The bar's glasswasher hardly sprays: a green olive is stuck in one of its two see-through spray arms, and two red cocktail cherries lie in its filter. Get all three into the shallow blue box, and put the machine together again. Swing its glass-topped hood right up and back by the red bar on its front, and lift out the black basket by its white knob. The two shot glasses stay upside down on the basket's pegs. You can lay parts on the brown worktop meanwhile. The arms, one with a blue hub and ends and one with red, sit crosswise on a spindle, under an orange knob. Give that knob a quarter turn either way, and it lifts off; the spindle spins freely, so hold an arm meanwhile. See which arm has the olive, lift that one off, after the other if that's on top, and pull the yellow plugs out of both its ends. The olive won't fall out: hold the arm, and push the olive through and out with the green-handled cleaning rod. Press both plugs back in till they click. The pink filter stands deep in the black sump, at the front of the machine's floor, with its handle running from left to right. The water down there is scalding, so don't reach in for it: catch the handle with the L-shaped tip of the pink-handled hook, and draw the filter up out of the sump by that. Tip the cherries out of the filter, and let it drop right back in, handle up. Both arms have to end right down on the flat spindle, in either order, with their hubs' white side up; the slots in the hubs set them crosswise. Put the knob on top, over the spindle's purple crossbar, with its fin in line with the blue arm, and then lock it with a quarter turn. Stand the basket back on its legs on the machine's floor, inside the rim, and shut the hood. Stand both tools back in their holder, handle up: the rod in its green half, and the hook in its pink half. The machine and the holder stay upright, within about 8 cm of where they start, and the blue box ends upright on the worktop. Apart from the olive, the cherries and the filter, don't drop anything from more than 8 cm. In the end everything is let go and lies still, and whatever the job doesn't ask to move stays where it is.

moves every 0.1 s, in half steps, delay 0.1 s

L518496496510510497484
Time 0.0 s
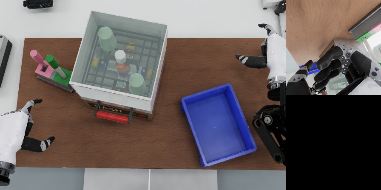C575 R566710345436539566557467575092e592676233 L430706290567564538474472592091e382645200

L538492493522520494484
L545496486523522492479e523538470
L549494486523522492485e531546465
L555500481521522490481
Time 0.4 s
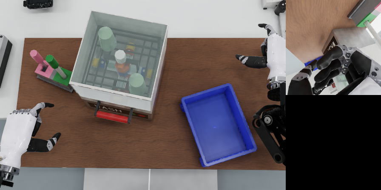C575 R566710345436539566557467575092e592676233 L437703288574556537487458590065e384649197

L557496485523520490486
L560494495523520492491e539554489
L556494501521518492500e543556488
L544500500513512493500
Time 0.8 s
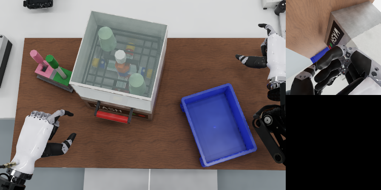C575 R566710345436539566557467575092e592676233 L449702286583546532498444583045e390658194

L535498507512510495500
L531498509512510497500e534536497
L527498510510506497500e539538491
L524504502504504496500
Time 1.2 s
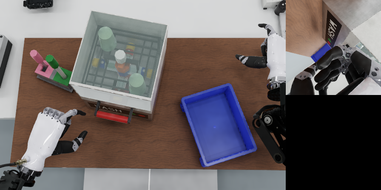C575 R566710345436539566557467575092e592676233 L456702287586541529503437578044e396665194

L518502502504504496500
L512500503e529522491
L510500505504502500500e533524485
L514506501
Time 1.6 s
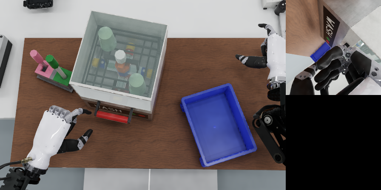C575 R566710345436539566557467575092e592676233 L459702287588539528505434575044e401669194

L512504503502502498500
L510502503
L508500505502502498500e522516496
L506498503e522512494
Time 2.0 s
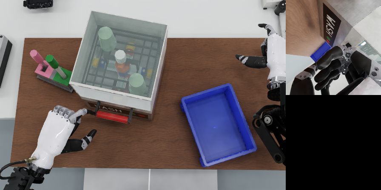C575 R566710345436539566557467575092e592676233 L461703288588538527505434575044e404671193

L506502499
hold
hold
hold
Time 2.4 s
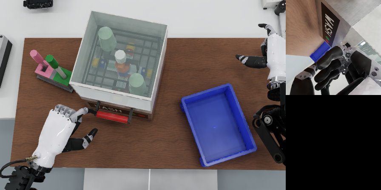C575 R566710345436539566557467575092e592676233 L462703288589537527505433574044e406673193

hold
L511504507
L519506514
L522504518
L517504515
L511502509
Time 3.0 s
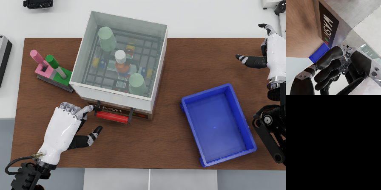C575 R566710345436539566557467575092e592676233 L465704290589537527505434575044e408675194

L509500509e518512500
L509502509e520512500
L511502507
L509502507
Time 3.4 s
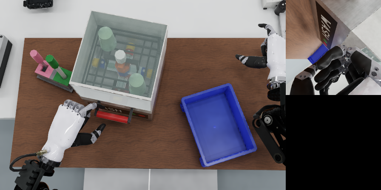C575 R566710345436539566557467575092e592676233 L467705292589537527505434575044e411677195

L509500507
L509502507
L507500505502500500460
L502500504502500500460
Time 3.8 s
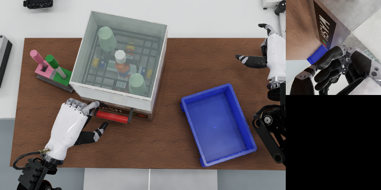C575 R566710345436539566557467575092e592676233 L468705293589537527505433574029e412678196

L502500500500500500488
L502500500500500500488
L502500500500500500488
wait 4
L502480498
L500460496
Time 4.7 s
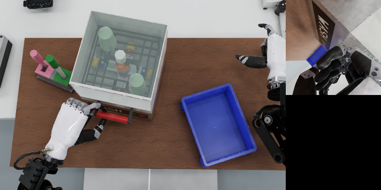C575 R566710345436539566557467575092e592676233 L468705293589537528505433574015e412677196

L500442496502502500514
L502438496
L502434500504500500496
L504434502502500498491
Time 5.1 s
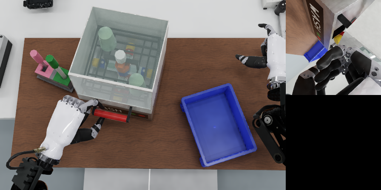C575 R566710345436539566557467575092e592676233 L468696292588538527505434575019e409675193

L505434506
L503432510
L505432514
L506432518
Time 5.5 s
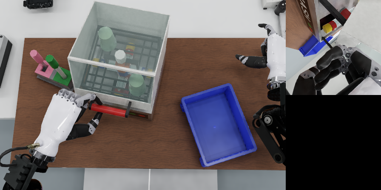C575 R566710345436539566557467575092e592676233 L468684293589538527505435576015e406673193

L506432522e477492530
L506436524e475494534
L506440528
L509440529
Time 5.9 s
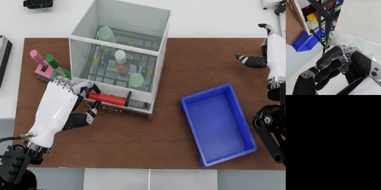C575 R566710345436539566557467575092e592676233 L469672297589537527504434575015e403672198

L509440535
L509442537
L512444543
L512444547
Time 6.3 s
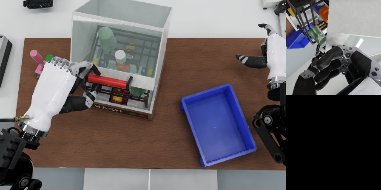C575 R566710345436539566557467575092e592676233 L471660304589537527504434575015e402673208

L513446553502502502493
L515446557502502502493
L516450565502500502488
L516452569502500500488
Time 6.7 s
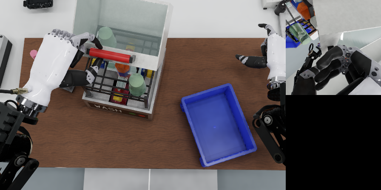C575 R566710345436539566557467575092e592676233 L473650315589537527505433574015e403673222

L516460569500500500488
L516466567
L512478545
L512484543
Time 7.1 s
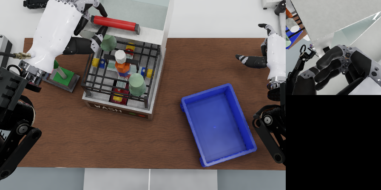C575 R566710345436539566557467575092e592676233 L476643328589537527505433574015e407670237

L513484553
L509488537
L509492533
L509494537
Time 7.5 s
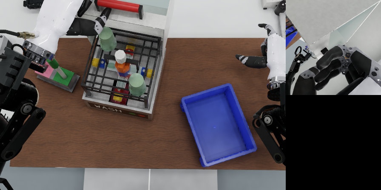C575 R566710345436539566557467575092e592676233 L478641336589537527505433574015e410668244

L509494529
L506496524
L506498524
L506498522
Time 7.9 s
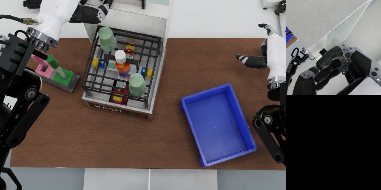C575 R566710345436539566557467575092e592676233 L479640342589537527505433574015e412666249

L505500514
L503500512
L503500512
L503500512
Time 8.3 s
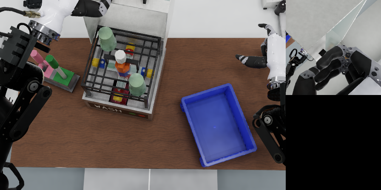C575 R566710345436539566557467575092e592676233 L480639345589537527505433574015e414665251

L503500510
L503500508
L503500508
L503500510
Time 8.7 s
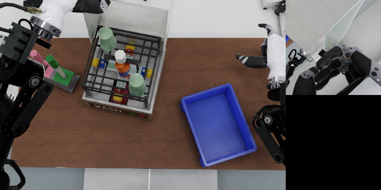C575 R566710345436539566557467575092e592676233 L480639347589537527505433574015e415664252

L503500508
hold
hold
hold
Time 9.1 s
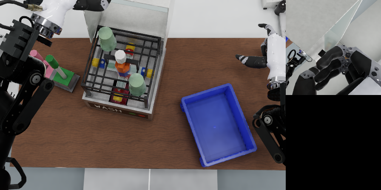C575 R566710345436539566557467575092e592676233 L481639348589537527505433574015e415663253

L502500500500500500529
L502500500500500500529
L500500500500500500519
L500500500500500500506
hold
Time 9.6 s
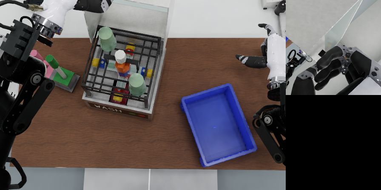C575 R566710345436539566557467575092e592676233 L481640348589537527505433574035e415664253

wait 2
L480494480
L460488459498500504500
L461500447491504513500
L477512440488506519500
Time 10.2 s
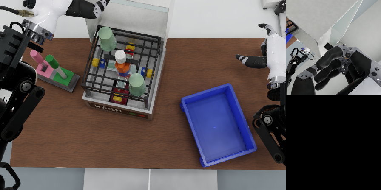C575 R566710345436539566557467575092e592676233 L477638342588539525507435576035e411664250

L495524442484508525505
L507534445480512528505
L514536457481514530505
L515538467483514530500
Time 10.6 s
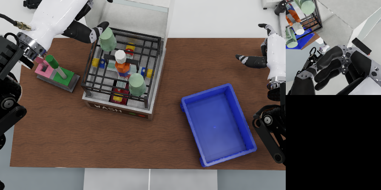C575 R566710345436539566557467575092e592676233 L477645331581557512524449582037e405661248

L514542475484514527500
L510548481482514528500
L507556485482516528500e490460523
L503552488486514525500e488458519
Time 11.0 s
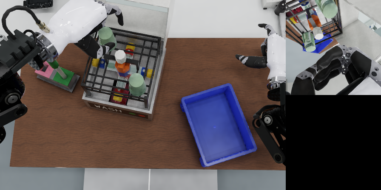C575 R566710345436539566557467575092e592676233 L481656325567574494543468585038e404655252

L494532497491508517500
L496524496495506512500
L495530494495506512500
L497528494495506508500e490476505
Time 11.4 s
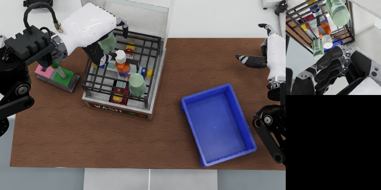C575 R566710345436539566557467575092e592676233 L481665323557581484552480583038e403650255

L498522496495504507500e488474505
L492510503499500506500
L496508500498502504500
L496510500
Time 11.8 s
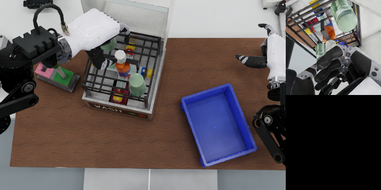C575 R566710345436539566557467575092e592676233 L481670322552583479555485582038e402647256

L496508500498500504500
L498510498e492480503
L500508498498502502500e492478503
L492500505
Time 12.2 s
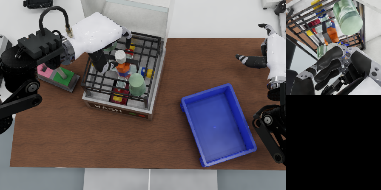C575 R566710345436539566557467575092e592676233 L481673321550583477557488582038e402646256

L496504502500500502500
L498504500
hold
hold
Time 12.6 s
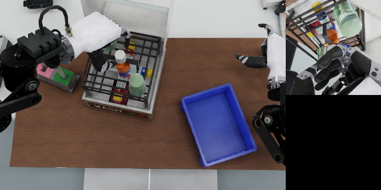C575 R566710345436539566557467575092e592676233 L480673321549584477557489581038e401645256

hold
L498510502
L500518502
L502518500
L502516500
L502510500
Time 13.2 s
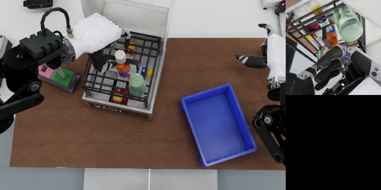C575 R566710345436539566557467575092e592676233 L480676322549584478557489582038e401645256

L502510498
L502510500
L502514500e498496500
L502512500
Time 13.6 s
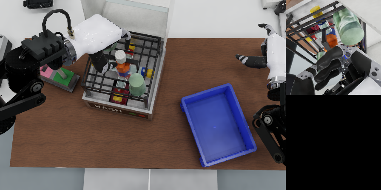C575 R566710345436539566557467575092e592676233 L481678322549584477557489582038e401646256

hold
L498500500500502500460
L498500500500502500460
L498498502500500500481
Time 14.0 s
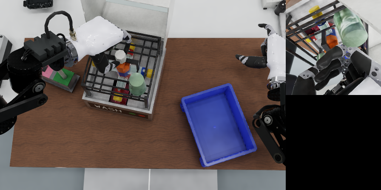C575 R566710345436539566557467575092e592676233 L481679322549584477558489581022e401645256

L498500502500500500481
L498500500500500500481
hold
hold
